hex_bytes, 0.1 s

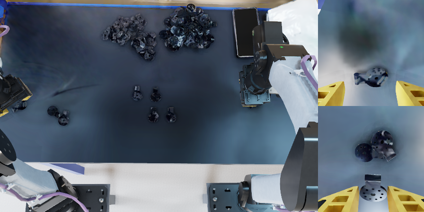R 227 794 267, -1 100 6, 3 7 -100, 27. L -392 826 249, -1 100 1, 79 0 61, 51. Camera 854, 0 96 28, 100 0 0

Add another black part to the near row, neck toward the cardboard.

800800800800800800D718077FD7FD80080080073F
